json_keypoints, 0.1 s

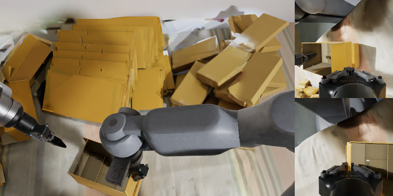R 264 85 127, -12 -8 -99, 8 99 -8, 3. L 299 315 185, -6 -58 -81, 9 81 -58, 0. Camera 101 6 995, 46 11 -88, 23 -97 0
{"right": {"points": [277.6, 94.2, 246.1, 262.7, 73.7, 128.2, 264.4, 96.6, 126.3]}, "left": {"points": [306.4, 383.9, 282.6, 300.3, 322.8, 179.0, 298.6, 306.6, 190.6]}}

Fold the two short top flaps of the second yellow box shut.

{"right": {"points": [280.0, 94.6, 240.3, 265.8, 75.4, 122.2, 267.3, 95.3, 120.5]}, "left": {"points": [306.5, 383.9, 282.6, 300.3, 322.9, 179.0, 298.6, 306.7, 190.5]}}
